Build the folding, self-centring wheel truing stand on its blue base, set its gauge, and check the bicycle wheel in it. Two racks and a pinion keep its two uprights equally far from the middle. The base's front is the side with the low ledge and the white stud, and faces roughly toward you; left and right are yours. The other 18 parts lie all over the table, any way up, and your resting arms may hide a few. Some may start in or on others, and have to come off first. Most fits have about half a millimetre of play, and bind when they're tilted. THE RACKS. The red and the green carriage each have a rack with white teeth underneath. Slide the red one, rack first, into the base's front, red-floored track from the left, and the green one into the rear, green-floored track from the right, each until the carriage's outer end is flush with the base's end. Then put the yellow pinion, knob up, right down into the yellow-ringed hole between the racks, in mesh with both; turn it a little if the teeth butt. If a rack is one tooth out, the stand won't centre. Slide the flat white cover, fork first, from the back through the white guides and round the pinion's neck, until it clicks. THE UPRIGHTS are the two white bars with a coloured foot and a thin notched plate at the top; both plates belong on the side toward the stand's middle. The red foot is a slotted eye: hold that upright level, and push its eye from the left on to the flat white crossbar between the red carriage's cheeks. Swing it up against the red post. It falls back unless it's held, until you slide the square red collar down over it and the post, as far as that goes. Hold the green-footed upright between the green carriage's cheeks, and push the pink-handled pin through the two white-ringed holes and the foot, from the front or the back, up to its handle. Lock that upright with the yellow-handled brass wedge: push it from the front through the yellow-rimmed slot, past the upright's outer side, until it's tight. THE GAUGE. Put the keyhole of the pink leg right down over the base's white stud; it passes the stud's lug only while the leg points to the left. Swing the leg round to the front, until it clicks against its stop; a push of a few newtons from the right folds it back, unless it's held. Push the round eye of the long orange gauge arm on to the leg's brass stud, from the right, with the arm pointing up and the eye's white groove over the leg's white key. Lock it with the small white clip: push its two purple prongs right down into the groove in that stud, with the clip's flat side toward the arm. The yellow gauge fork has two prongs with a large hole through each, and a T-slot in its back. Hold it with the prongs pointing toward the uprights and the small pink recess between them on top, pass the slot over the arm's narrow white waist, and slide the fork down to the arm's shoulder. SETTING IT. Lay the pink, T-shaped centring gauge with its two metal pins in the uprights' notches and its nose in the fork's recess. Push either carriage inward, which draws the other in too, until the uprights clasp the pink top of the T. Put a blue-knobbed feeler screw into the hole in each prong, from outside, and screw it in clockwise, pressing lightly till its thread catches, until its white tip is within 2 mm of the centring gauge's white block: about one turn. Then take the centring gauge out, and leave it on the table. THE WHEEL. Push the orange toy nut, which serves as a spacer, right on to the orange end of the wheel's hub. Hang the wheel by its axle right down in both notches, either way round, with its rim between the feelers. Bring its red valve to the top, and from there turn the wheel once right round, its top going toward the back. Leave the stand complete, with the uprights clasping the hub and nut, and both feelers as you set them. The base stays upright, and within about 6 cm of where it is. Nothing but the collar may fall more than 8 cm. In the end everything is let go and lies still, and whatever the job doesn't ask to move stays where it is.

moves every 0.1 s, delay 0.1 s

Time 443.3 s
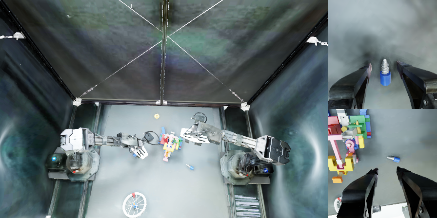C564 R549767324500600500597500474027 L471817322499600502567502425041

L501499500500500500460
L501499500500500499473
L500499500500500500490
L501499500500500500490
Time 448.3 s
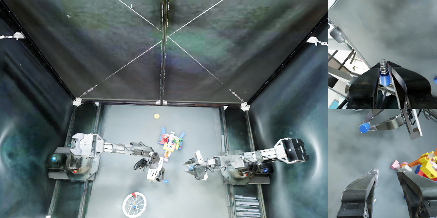C564 R537783293416555494465456583027 L510797275528579445528548583010

R496513487514488505500 L505523493493480506490
R496513488515488505500 L501517496494487505490
R496514488516488504500 L499510497497493503490
R496512487516488505500 L499505498498498502490
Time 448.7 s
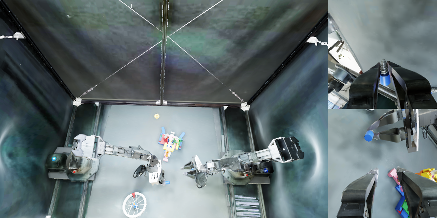C564 R535786288414551491457438566027 L512802274534577446513553584010

R497513487515488504500 L499504498
R496513488516488505500 L499503499
R496513488516488505500 L499503498
R496513489516489505500 L499502499
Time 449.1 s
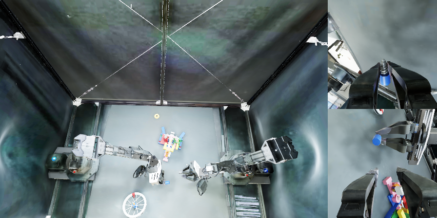C564 R533789285413547489453425547027 L511802274534577446512554584010

R496512489517489506500 L499502500
R495511490517490506500
R495511490517490506500
R494511491517491506500
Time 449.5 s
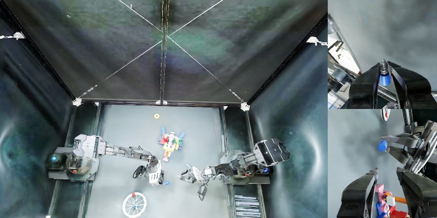C564 R531792281411543486455413519027 L511803273533577445512554583010

R493510492517492507500
R492507492516492508500
R491505493513493507500
R491503494510495506500
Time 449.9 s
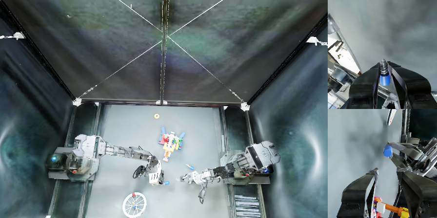C564 R529795279409539486461408496027 L511803273533577445512554583010

R492503495510496506500
R491502495510496506500
R491502495510496506500
R492502496507497505500
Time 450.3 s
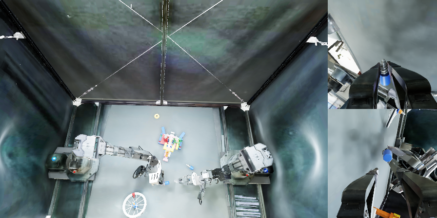C564 R526796278408535486467407482027 L511803273533577445512554583010

R495501497504499503500
R497499498
hold
hold
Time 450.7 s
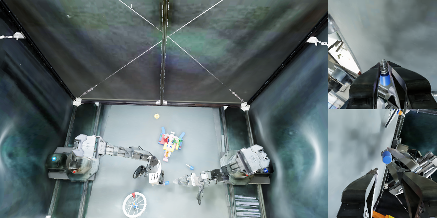C564 R525797277407534486470407478027 L511803273533577445512554583010

R499500498
R499501499
hold
hold
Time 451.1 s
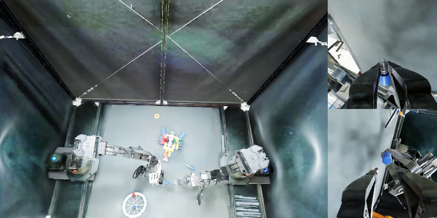C564 R525797277407533486470407478027 L511803273533577445512554583010

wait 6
R495501499
R490503499498500500500
R487503499
R485503500
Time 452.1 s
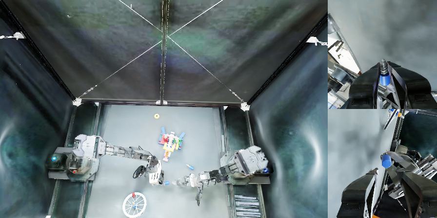C564 R523797276407533485470407479027 L511803273533577445512554583010

R490502502
R493503502
R494502502
R493502502
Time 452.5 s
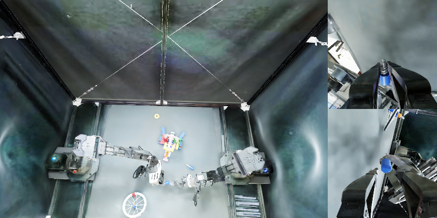C564 R520798275407533485471407479027 L511803273533577445512554583010

R493503503
R493502502
R493502502
R492502502
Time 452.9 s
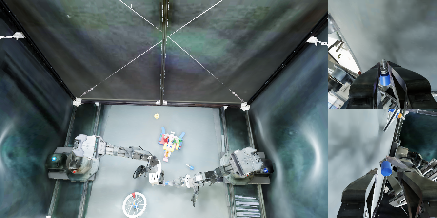C564 R517799275407533485471407479027 L511803273533577445512554583010

R491503503
R494502503
R497500503
R498499504
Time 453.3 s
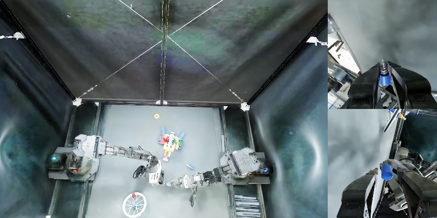C564 R516800275407533485470407479027 L511803273533577445512554583010

R499500503
R499500504
R498499503
R498499503
R499499502
hold
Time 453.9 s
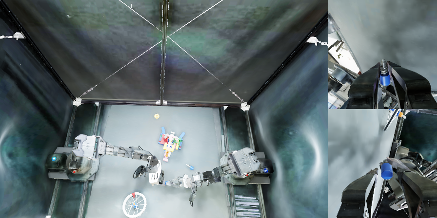C564 R515799275407533485470407479027 L511803273533577445512554583010

hold
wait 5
R500500500500501501473
R500499500500501501473
R500499499500500501484
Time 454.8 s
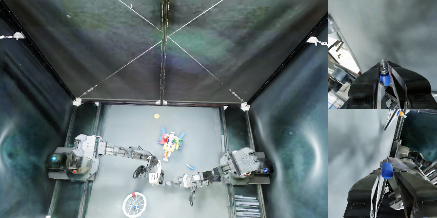C564 R515800276407533486470407480017 L511803273533577445512554583010

R500499500500500500484
R500500500500500500484
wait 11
L500500499500500500514
L500500499500499500512
L500501500500499500510
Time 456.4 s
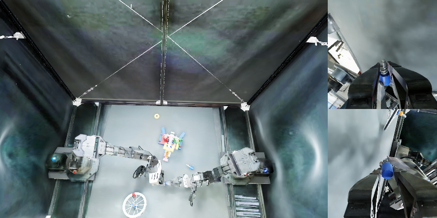C564 R515799276406533486471407480017 L511803273534577445511554583021

hold
hold
hold
L497496502
L494491506
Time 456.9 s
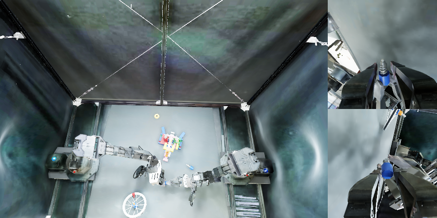C564 R515799276407533486470407480017 L511803273534577445511554583022

L493483511
L492477515
L492475518
L491475518
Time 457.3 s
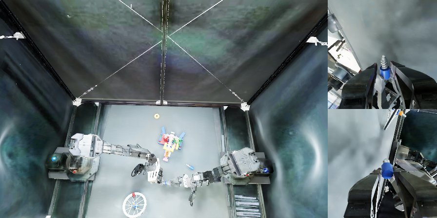C564 R515799276407533486470407480017 L509799276533577445511555583022

L494483513
L497490507
L499496504
L500496502
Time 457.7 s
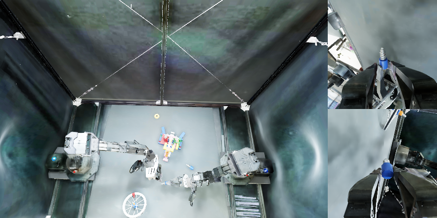C564 R515799276407533486470407480017 L507794279533577445511554583022

L500496502
L500496502
L500497502
hold
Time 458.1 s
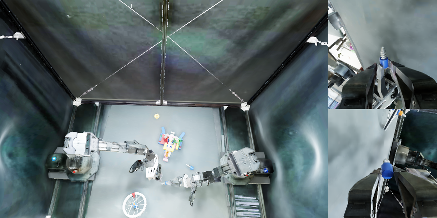C564 R515799276407533486470407480017 L507794279534577445511554583022

L501499503
hold
hold
hold
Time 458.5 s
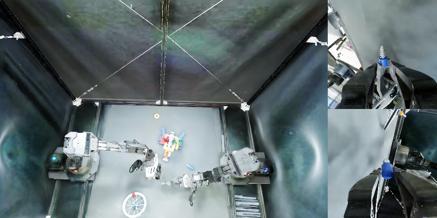C564 R515799276407533486470407480017 L507793280534577445511554583022

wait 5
R511496509503503503490
R523493519506506505490
R525493520506506505490
R524491524507506506490
R522490532508508507490
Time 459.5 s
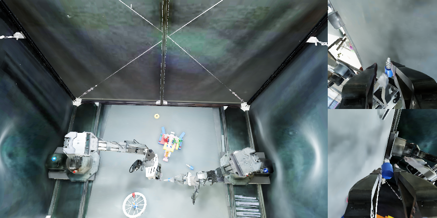C564 R521797282404527494475406477017 L507793280534577445511554583022

R519489530508507506490
R517488533508508506490
R516485536509509506490
R514487532508508505490
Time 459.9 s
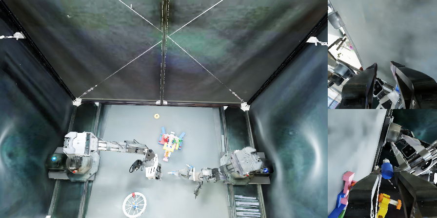C564 R526793290402520503480406472017 L507793280534577445511554583022

R514487533508508506490
R516487537509509506490
R514489533508508505490
R516495532507508504490
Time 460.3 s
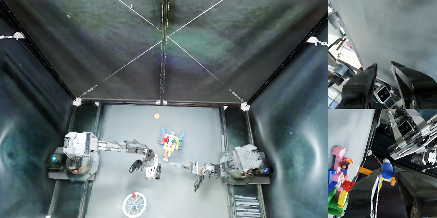C564 R529787301402510515485407466017 L507793280534577445511554583022

R515497530507507504490
R515499528507506503490
R512500523506505502490
R511504518505504500490
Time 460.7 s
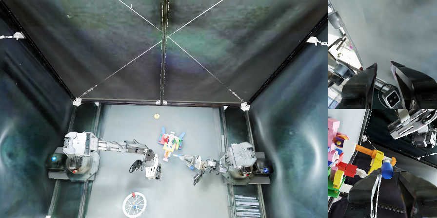C564 R533784312403501524489409460017 L507793280534577445511554583022

R509506515504503499490
R509507513504502499490
R508506509503501499490
R507507507502501498490
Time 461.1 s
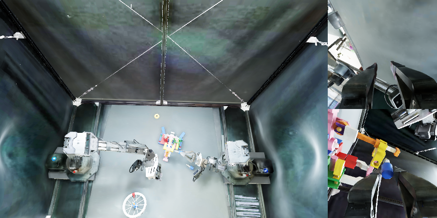C564 R535784317404498527490410457017 L507793280534577445511554583022

R506508507502502498490
R505508508503502499490
R504508509503502499490
R504506508502502499490
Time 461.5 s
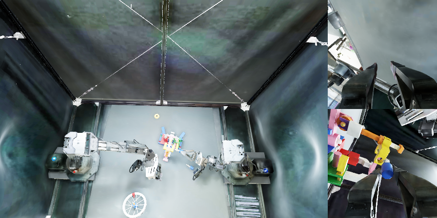C564 R536786319404497529490411456017 L507793280534577445511554583022

R503504505
R502503502
R501503501
R501504501
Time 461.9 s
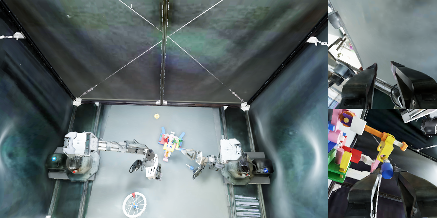C564 R536786320404497529489411456017 L507793280534577445511554583022

R501503501
R502502501
hold
hold
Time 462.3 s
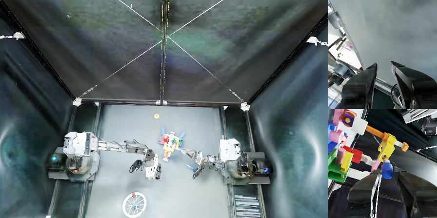C564 R536787320405497530488411455017 L507793280534577445511554583022

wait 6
R497500501
R495501502
R495501502
R493499502
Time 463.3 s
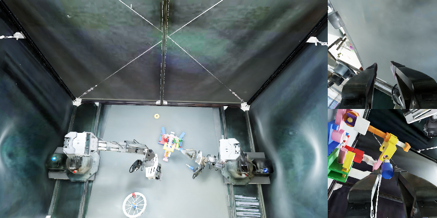C564 R536788320405499530487411455017 L507793280534577445511554583022

R491499503
R492498503
R495497501
R496496501
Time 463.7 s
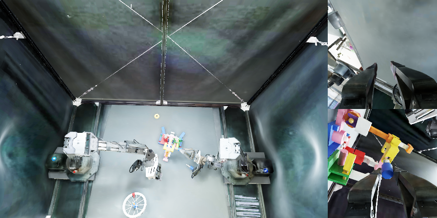C564 R534788321405499530487411455017 L507793280534577445511554583022

R497497500
R497496501
R497496500
R498497500
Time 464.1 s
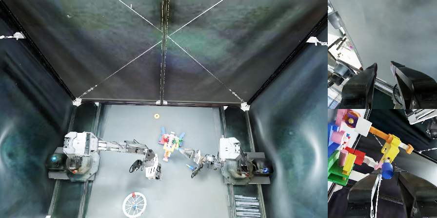C564 R534788321405499530487411455017 L507793280534577445511554583022

R499497500
hold
hold
hold
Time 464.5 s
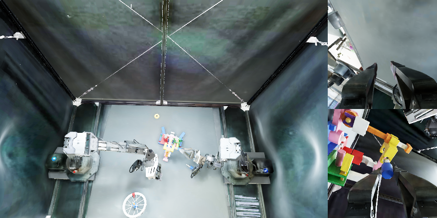C564 R533788321405498530488411455017 L507793280534577445511554583022

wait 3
R499500500500499499490
R498499499
R498499500
hold
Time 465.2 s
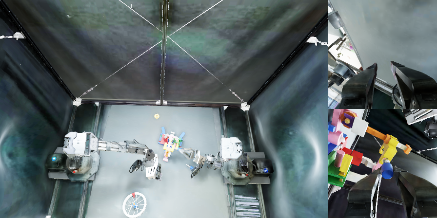C564 R533787321404499529488411455017 L507793280534577445511554583022

R498500501
R497500501
R497500501
R497499501
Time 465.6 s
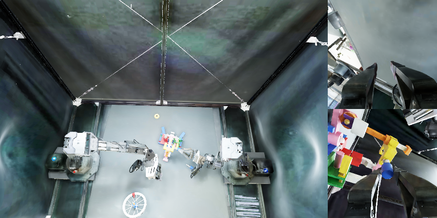C564 R532787321404499529488411455017 L507793280534577445511554583022

R496500502
R496500502
R497500502
hold
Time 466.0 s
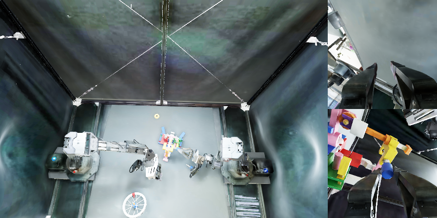C564 R531787322404499529488411455017 L507793280534577445511554583022

hold
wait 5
R499499500499500499490
R498499501498499498490
R497499502498499497490
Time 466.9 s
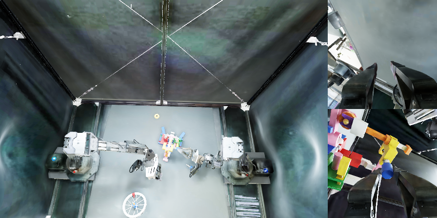C564 R531787322404499529487411455017 L507793280534577445511554583022

R496499503498499497490
R496499501
hold
hold
